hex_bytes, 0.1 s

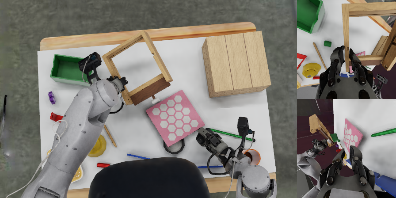R 172 1266 109, -57 48 66, 31 88 -37, 14. L -97 1229 262, 16 91 37, 84 -33 43, 13. Camera 1345, 0 99 17, 100 0 0

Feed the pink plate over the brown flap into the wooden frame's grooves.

7FF8428227AD807854E00800800800800800800FFF
